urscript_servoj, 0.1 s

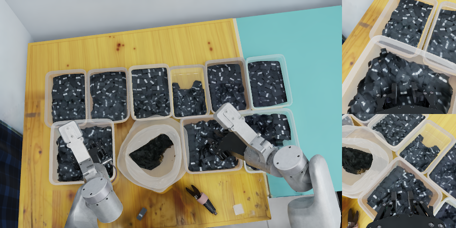R joints -2 24 1 -111 -17 53 60, 433 -189 115, 50 44 -75, 66 -75 0, 21. L joints -4 2 26 -97 -47 36 65, 472 153 46, 63 25 -73, 37 -93 1, 28. Camera 241 -43 1020, 29 -4 -96, -15 -99 0
servoj([-0.0275, 0.4115, 0.0093, -1.9439, -0.2970, 0.9284, 1.0499]) # right
rq_move(177) # right
servoj([-0.0685, 0.0404, 0.4498, -1.6865, -0.8118, 0.6358, 1.1264]) # left
rq_move(153) # left

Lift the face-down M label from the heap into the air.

rq_move(178) # right
servoj([-0.0771, 0.0553, 0.4622, -1.6738, -0.8224, 0.6213, 1.1274]) # left
rq_move(152) # left
